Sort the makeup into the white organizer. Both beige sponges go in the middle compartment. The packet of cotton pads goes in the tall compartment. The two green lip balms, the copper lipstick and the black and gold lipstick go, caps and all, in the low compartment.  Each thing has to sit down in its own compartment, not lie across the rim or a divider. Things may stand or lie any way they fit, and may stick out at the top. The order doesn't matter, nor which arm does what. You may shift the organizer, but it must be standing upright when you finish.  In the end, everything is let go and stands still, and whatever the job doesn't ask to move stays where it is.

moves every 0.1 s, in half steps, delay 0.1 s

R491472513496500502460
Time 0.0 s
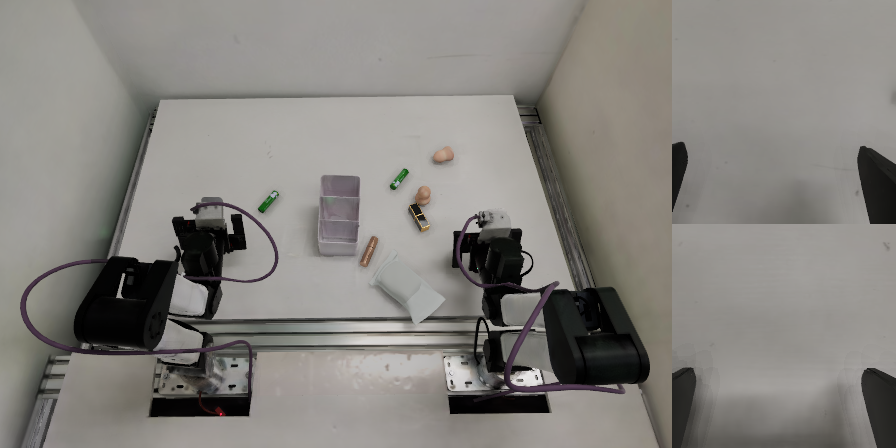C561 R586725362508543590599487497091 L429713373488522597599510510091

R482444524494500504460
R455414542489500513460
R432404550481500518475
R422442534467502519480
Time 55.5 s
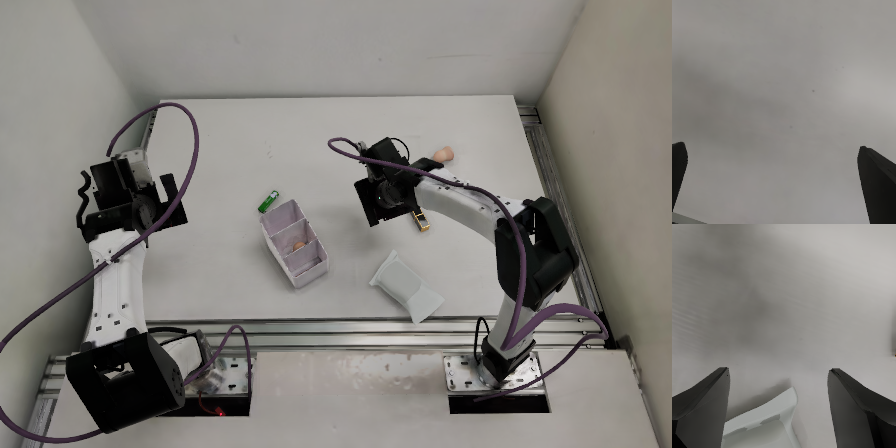C561 R528711373483589543592499538053 L405688360477573565595502531091

R554508522
R554506526504498504500
R554508526504496504500
R560510523504498504500
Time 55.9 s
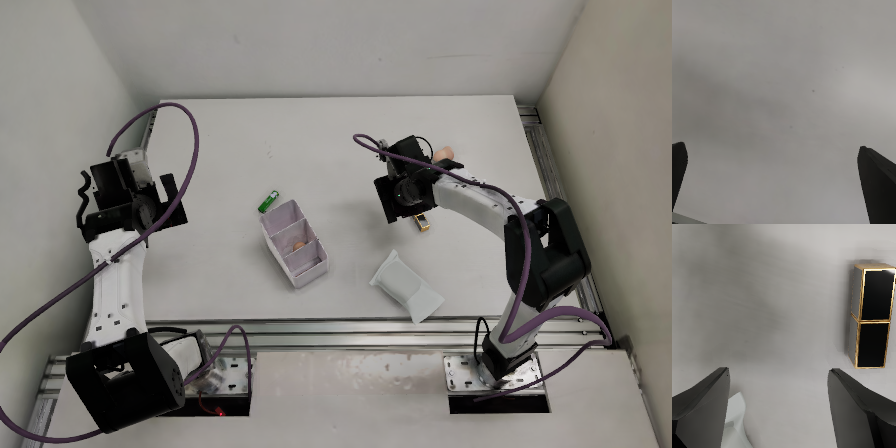C561 R538714376485589544594499535053 L405688360477573565595502531091

R554508522504498504500
R544508521504496504500
R530506518504494506500
R521506514504494506500
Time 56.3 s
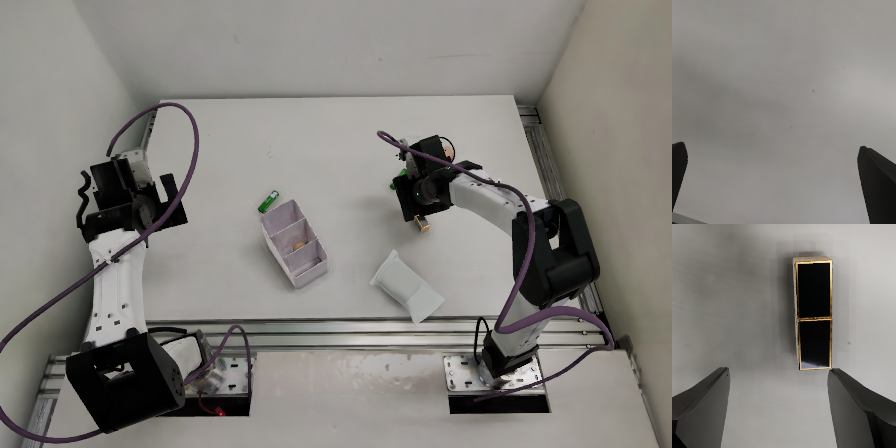C561 R549717379487589544595499531053 L405688360477573565595502531091

R517506513504494504500
R517504513504494504500
R511502511504494504500
R507500509502494504500
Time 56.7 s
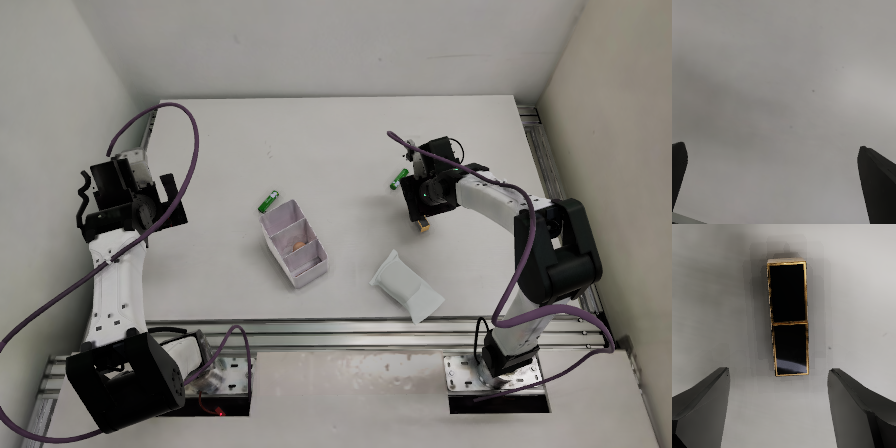C561 R553719380486588545595499531053 L405688360477573565595502531091

R502504506502494504500
R498508506502494504500
R498514504
R498512504
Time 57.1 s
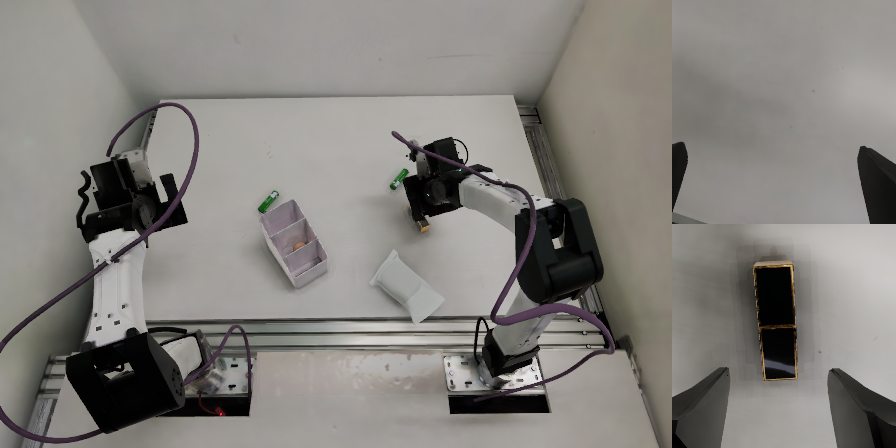C561 R554720381486588546595499531053 L405688360477573565595502531091

R496508506
R496506506
R494504504
R496506502
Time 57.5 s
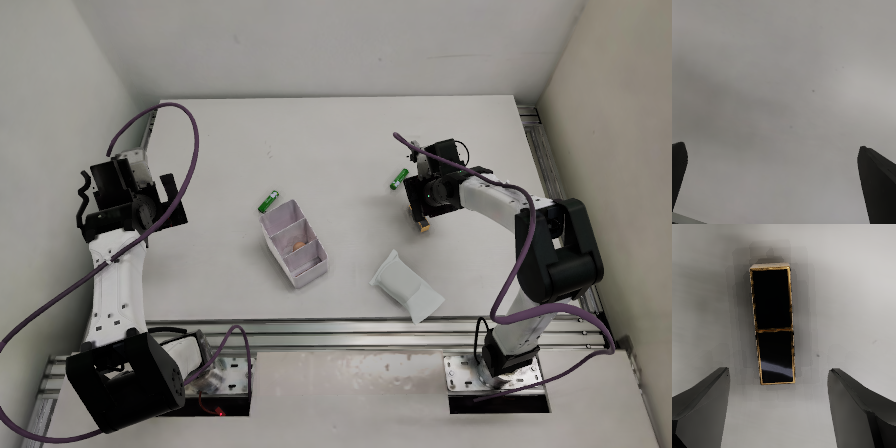C561 R554720381485587547595499531053 L405688360477573565595502531091

R496506500
R496506500
R496506500
R496506500
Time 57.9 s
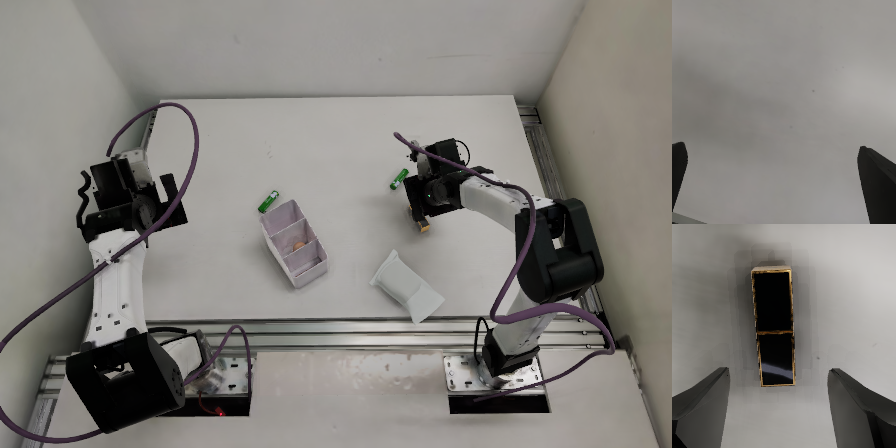C561 R554720381484587547595500532053 L405688360477573565595502531091

R498506500
R500506500
R500506500
R500506500
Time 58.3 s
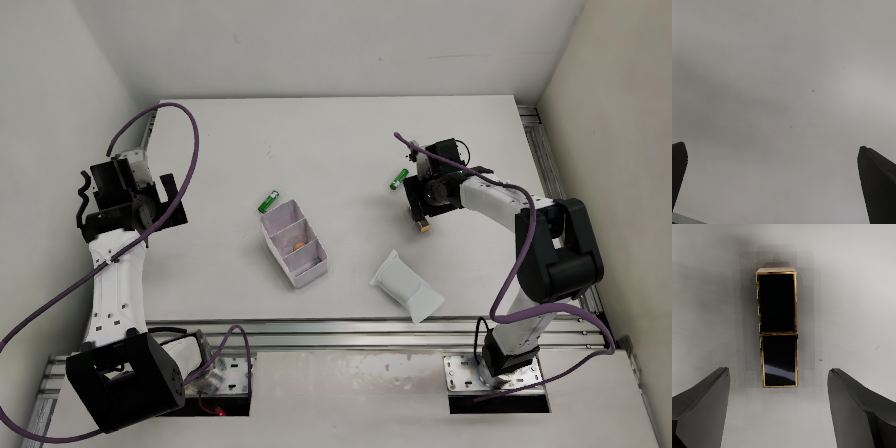C561 R554720381483587546594500534053 L405688360477573565595502531091

hold
hold
hold
hold
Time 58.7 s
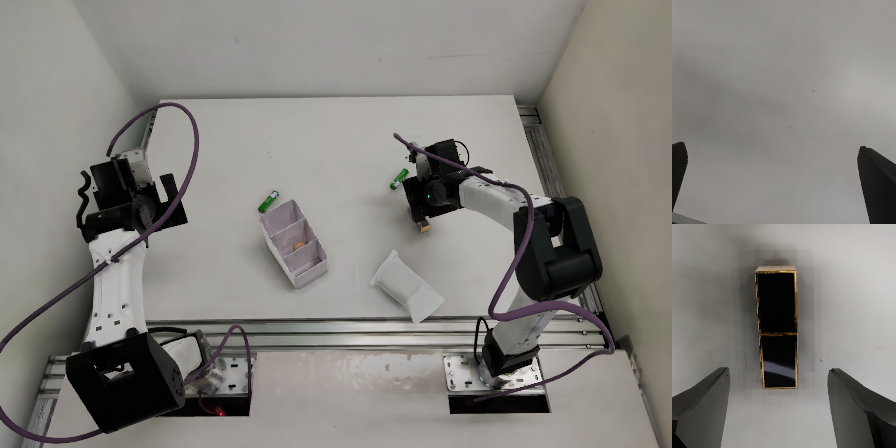C561 R554721381483587546594500534053 L405688360477573565595502531091

R502506494
R503516490500498500500
R505528486500496500500
R505534486500494500500
R503530492502492500500
R500522498502494500500
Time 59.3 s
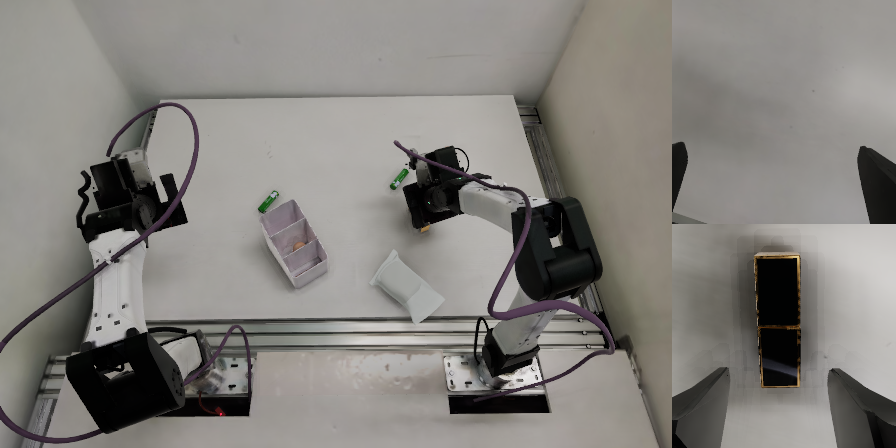C561 R555725379483588544594500535053 L405688360477573565595502531091

R500520502
R500520500
R500522498
R500518496
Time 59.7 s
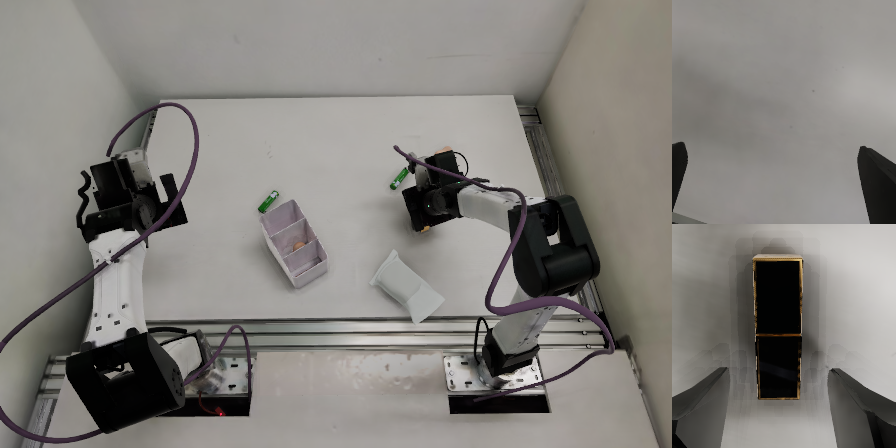C561 R555728379482588545593500536053 L405688360477573565595502531091

R500516498
R500516498
R500514498500498500491
R500510496500498500491
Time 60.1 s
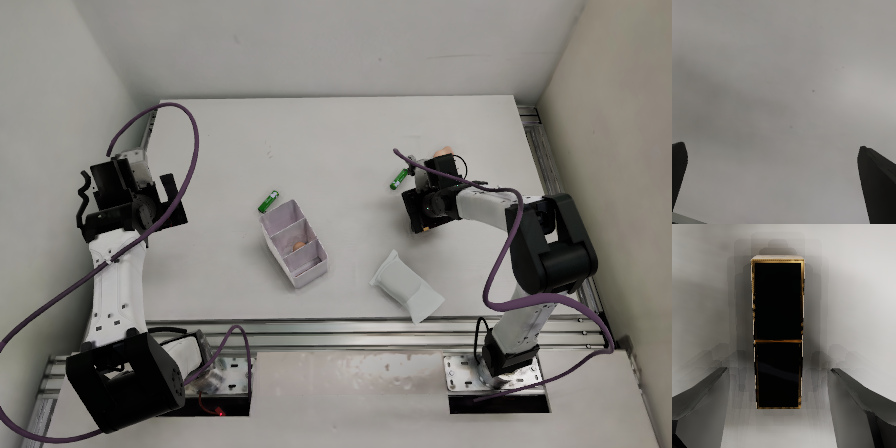C561 R555730379482587545593500537053 L405688360477573565595502531091

R500506496500498500493
R500502498
R502502496
R502502496
